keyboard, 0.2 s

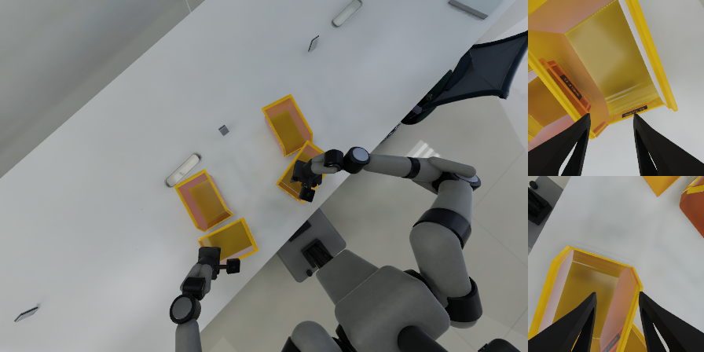R 129 765 65, -31 90 -31, -93 -22 29, 44. L -182 785 -208, 6 100 8, -5 8 -100, 44. Camera 965, 0 99 11, 100 0 0

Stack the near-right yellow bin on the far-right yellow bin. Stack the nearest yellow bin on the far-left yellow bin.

R> d51 w18 k5 e7 l3 L> d18 f3 s17 k1 q11 l3
